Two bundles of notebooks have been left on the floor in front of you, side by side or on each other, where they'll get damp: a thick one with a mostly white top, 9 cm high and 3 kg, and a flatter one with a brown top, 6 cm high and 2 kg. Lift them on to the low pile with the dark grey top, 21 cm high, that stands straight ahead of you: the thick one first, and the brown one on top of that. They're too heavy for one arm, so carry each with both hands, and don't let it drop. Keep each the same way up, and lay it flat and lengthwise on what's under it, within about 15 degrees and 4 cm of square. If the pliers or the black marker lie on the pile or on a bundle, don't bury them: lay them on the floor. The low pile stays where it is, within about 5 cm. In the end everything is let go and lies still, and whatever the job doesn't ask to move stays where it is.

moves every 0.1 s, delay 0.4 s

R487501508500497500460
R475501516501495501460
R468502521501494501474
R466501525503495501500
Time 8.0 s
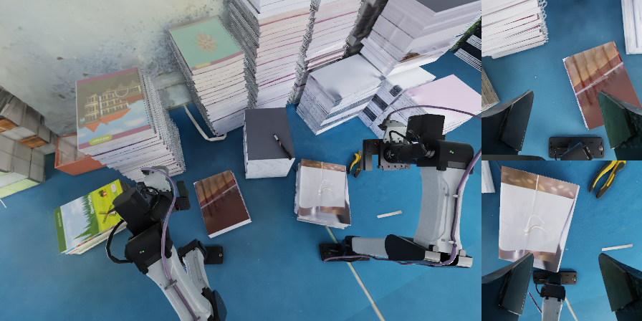C563 R614655330499588548600500503087 L439655308499555583600500501087

R467497526504497501500
R468494525505498501500
R467493526506498501500
R466495526506498501500
R467495525506498501500
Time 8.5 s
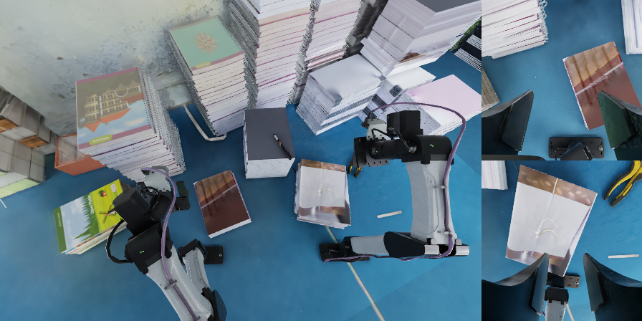C563 R603658335493589545599501514046 L439655308499556583600500501087

R466495525507499501500
R465495526507499501500
R466495525507499501500
R465495526508499501500
R464496525508499501500
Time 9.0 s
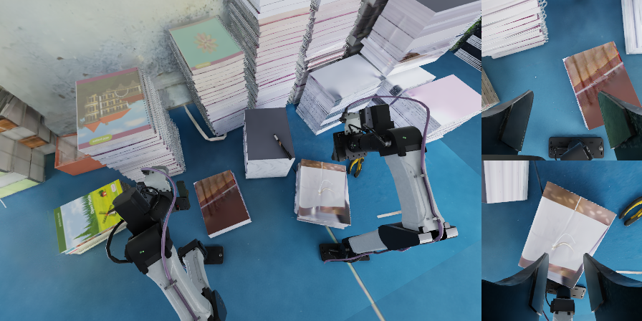C563 R588659343488588546597502522046 L439655308499556583600500501087

R465495524508499501500
R463495525508499502500
R462496525508499502500
R464496524508499502500
R462497523509499502500
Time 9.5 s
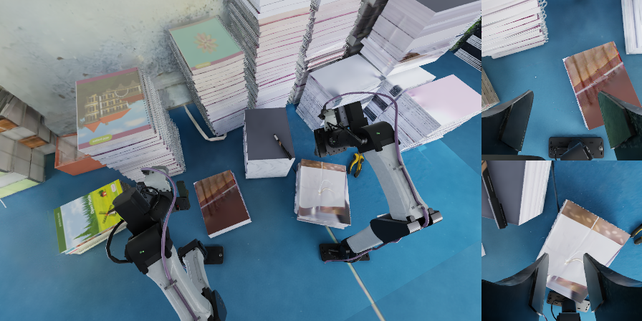C563 R573661349484586548596501529046 L439655308499556583600500501087

R463496523509499502500
R464495522509499502500
R474494519508501502500
R479494517507501502500
R482494515507502502500
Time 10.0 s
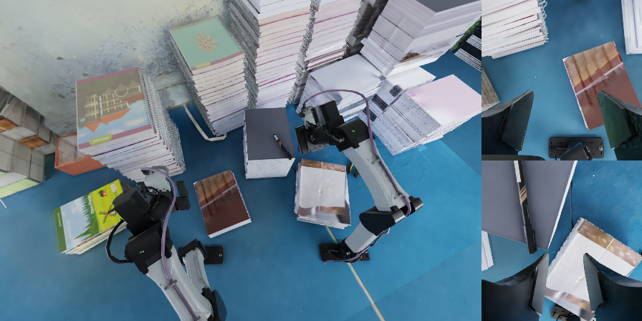C563 R558664356480583551594501535046 L439655308499556583600500501087

R481493515507501503500
R481494513506501502500
R483494513506501502500
R486494513506502502500
R488494511506502502500
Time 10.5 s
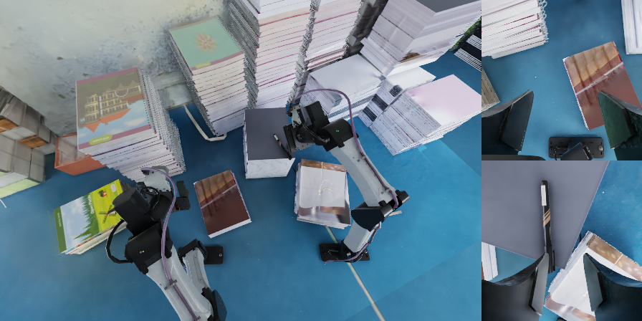C563 R549665360478581555592499539046 L439655308499556583600500501087

R488494511505502502500
R487495511505502502500
R488495510504502502500
R491494509504502502500
R494492508504502502500
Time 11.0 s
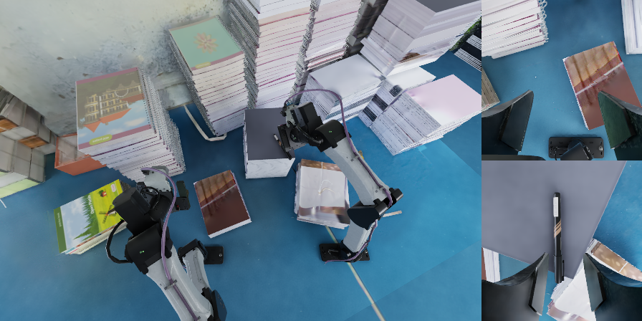C563 R544666361476579557592499540046 L439655308499556583600500501087

R496492507504502502500
R496492507504502502500
R496492507504502502500
R496493506504502501500
R497496504
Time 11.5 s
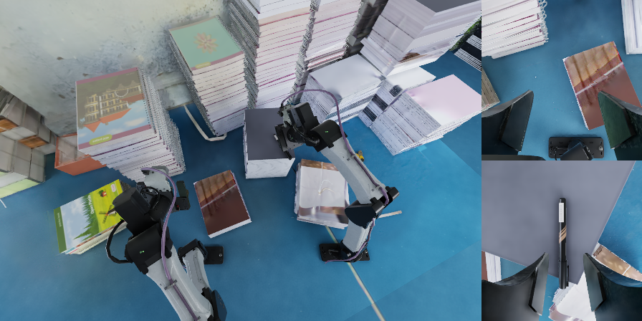C563 R542666362476579557592499540046 L439655308499556583600500501087

R499499502
hold
hold
hold
hold
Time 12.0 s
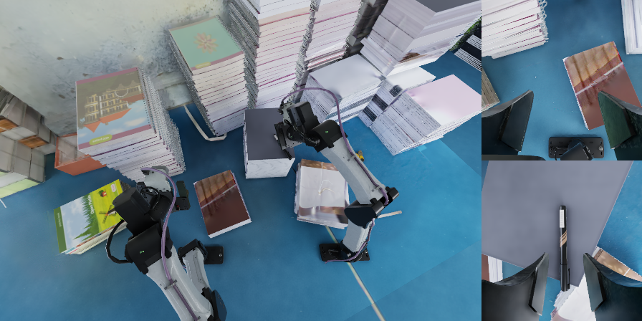C563 R541664364476576560592499539046 L439655308499556583600500501087

hold
R500509499
R501515498499499500500
R502519496
R503513493
R502502494503498502500
R503494493504498503500
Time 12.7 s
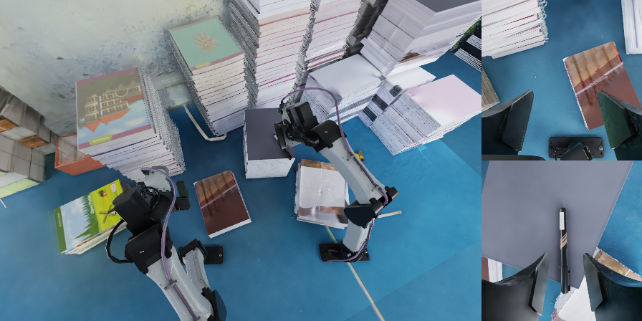C563 R540666365476576560592499538046 L439655308499556583600500501087

R503497493503498502500
R503498493501498502500
R503501492
R503503492
R503506491500497500500
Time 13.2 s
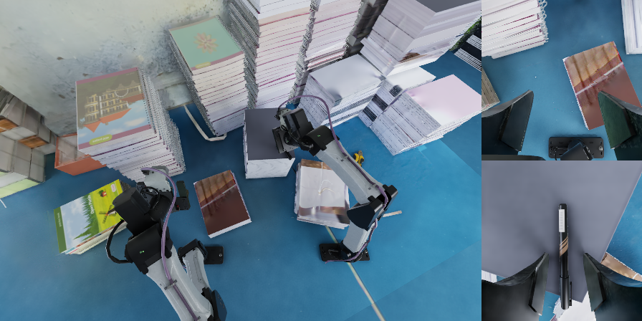C563 R540674365477577559592498538046 L439655308499556583600500501087

R503506491
R503506492499497500500
R503506492498497499500
R503506492498497499500
R503506491497497499500
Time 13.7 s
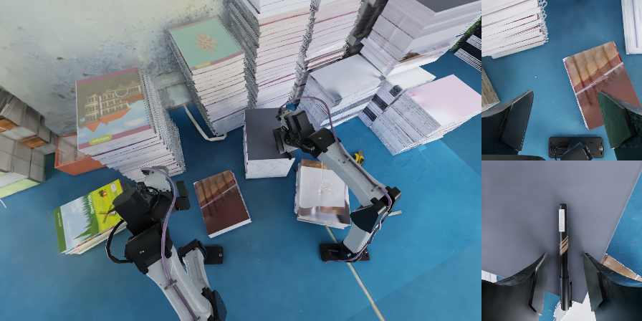C563 R540674364475575561592499538046 L439655308499556583600500501087

R503506492497497499500
R503506492497497499500
R503505492497498498500
R503505492497498498500
R503505492497498498500
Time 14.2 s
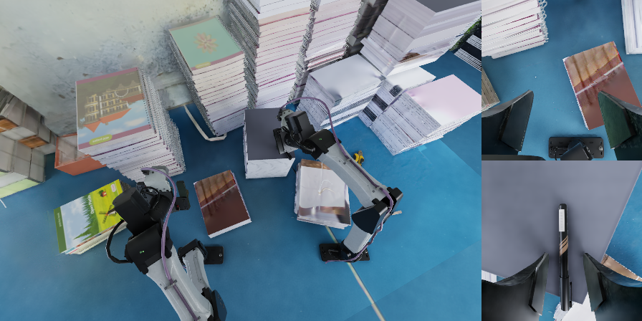C563 R540673364475574562592499538046 L439655308499556583600500501087

R503505493497499498500
R503505493496499498500
R502504494497499499500
R502504494497499499500
R502505494497499499500
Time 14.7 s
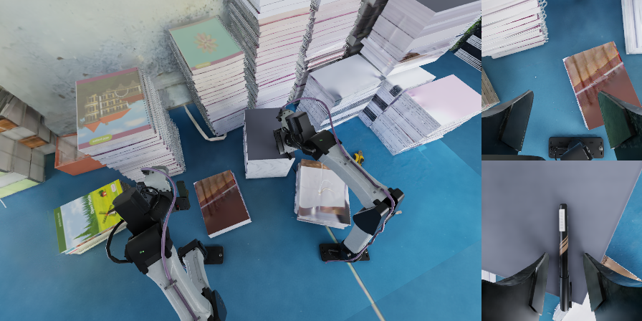C563 R540673364474573563592499539046 L439655308499556583600500501087

R502504494497499499500
R502504494497500499500
R502504494497500499500
R503504495497500499500
R503504495497500499500
R502504496
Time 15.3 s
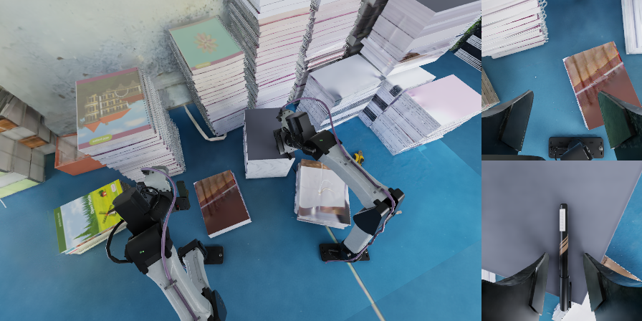C563 R540673364474573562592499540046 L439655308499556583600500501087

R502504497
R502504497
R502504498
R501504497
R501504498
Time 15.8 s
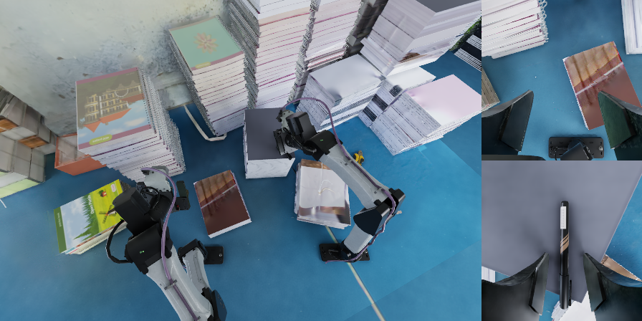C563 R541673364473574562591499541046 L439655308499556583600500501087

R501504497
R502503498
R502503498
R501503498
R501503497
R501503498498501499460
R501503498498501499460
R500504502500501500471
R499503508502502500492
R499503508502502499492
R499503508502502499492
R498503507
R498502507
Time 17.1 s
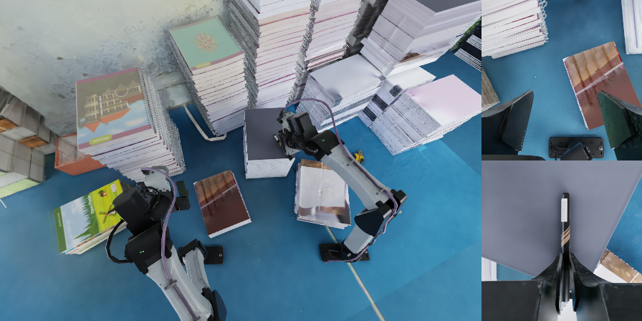C563 R541674361473576559591500542009 L439655308499556583600500501087

R498502507
R498502507
R498502507
R498502507
R498502507
R498502507
R498502507
R498502507
R498502507
R498502507
R498502507
R499494505
R499486503
R503472501
R506458499
R521457499504503502492
R534458502507506504492
R541460507510508506492
R547457508512509507492
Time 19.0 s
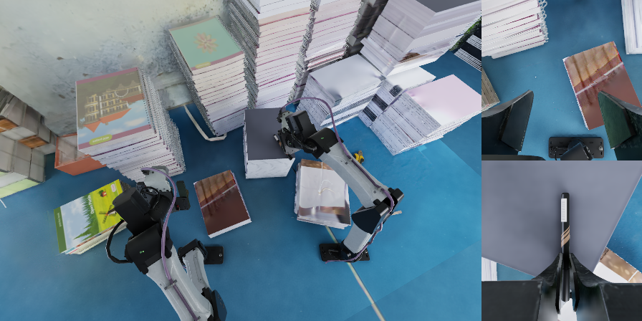C563 R542673361475579556591499542009 L439655308499556583600500501087

R547455507513508507492
R543455507515507507492
R539458508515506507492
R538462509516506507492
R537463511516506507492
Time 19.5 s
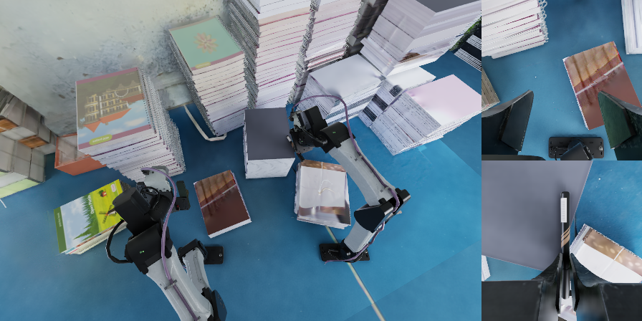C563 R557673359485585551595498532009 L439655308499556583600500501087

R536465512517505506492
R534465515519505506492
R534467516519504506492
R534468518520504506492
R534469520521505505492
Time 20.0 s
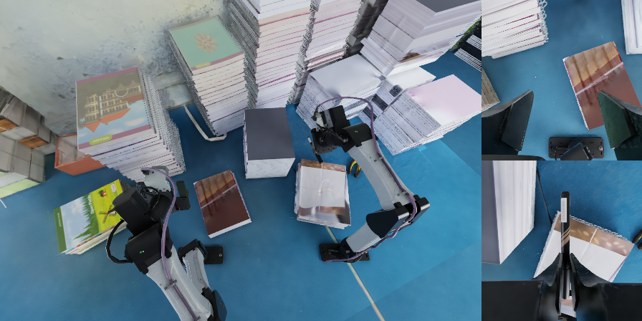C563 R577674357495587549599497517009 L439655308499556583600500501087

R533470520521504504492
R533471521521504503492
R534472522521504502492
R535473522521504502492
R535474522521504501492
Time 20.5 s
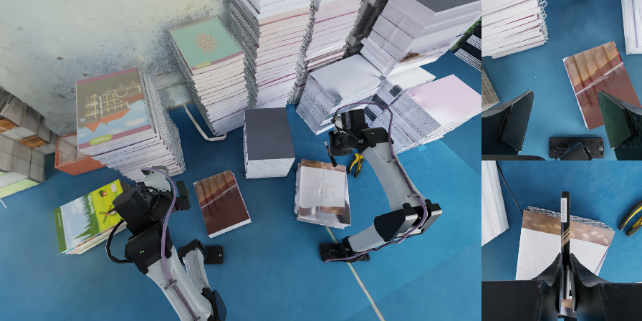C563 R595680356501589546600497503009 L439655308499556583600500501087

R535475523521504500492
R536475523522504500492
R536476523522504499492
R538476523522504498492
R538476523522504497492
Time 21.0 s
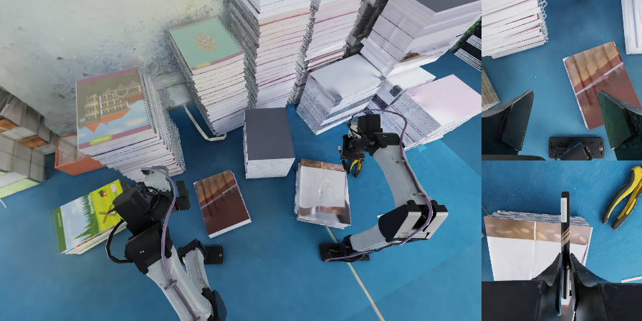C563 R611687354507590542599497490009 L439655308499556583600500501087

R539477524522504497492
R540479523522504496492
R541480523521504496492
R543481523521504495492
R544482524521504494492
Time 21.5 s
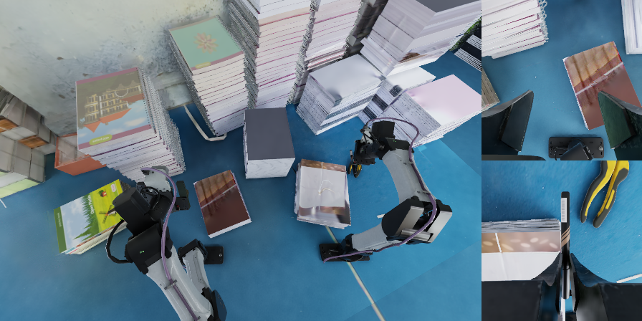C563 R626695352511591540597498477009 L439655308499556583600500501087

R545486523520504494492
R545489522519504493492
R547491522518503493492
R548492522518503492492
R550492521518503492492
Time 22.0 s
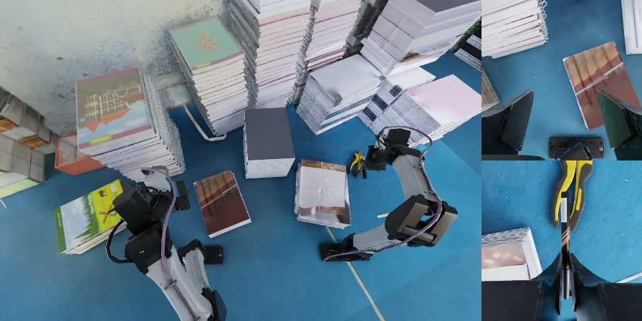C563 R641701348516590540593499464009 L439655308499556583600500501087

R550491520518504491492
R552490520519504490492
R553489519519504489492
R554488519519503488492
R556487518519503487492
